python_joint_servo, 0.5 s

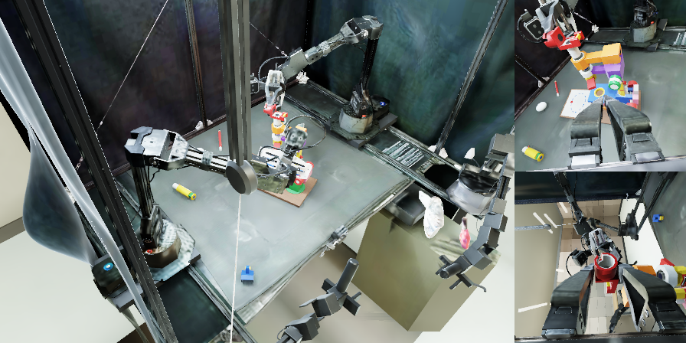R joints -32 0 29 102 68 -29, 40 -15 314, -56 83 -2, -1 -3 -100, 30. L joints -43 4 16 73 77 -91, -109 58 270, 61 -71 -35, -79 -55 -26, 0. Camera -682 661 1017, 54 -46 -71, -66 -75 0
right.servo_j([-0.560, 0.001, 0.499, 1.777, 1.181, -0.514])
right.gripper.move(0.030)
left.servo_j([-0.750, 0.061, 0.279, 1.268, 1.349, -1.591])
left.gripper.move(0.000)

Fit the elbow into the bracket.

right.servo_j([-0.557, 0.020, 0.523, 1.787, 1.185, -0.539])
right.gripper.move(0.000)
